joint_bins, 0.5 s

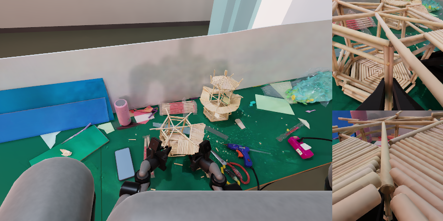R joints 23 21 -17 -88 7 -22 -25, 460 -40 62, 76 64 -14, 63 -77 -10, 9. L joints 29 18 -10 -100 3 -10 -30, 458 43 66, 74 -64 -21, -63 -77 13, 9. Torso joints 720. Base. Camera 63 59 714, 70 -1 -72, 0 -100 1

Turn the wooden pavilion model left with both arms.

100 133 134 159 144 120 67 0 149 107 116 118 107 128 179 0 128 128 128 128
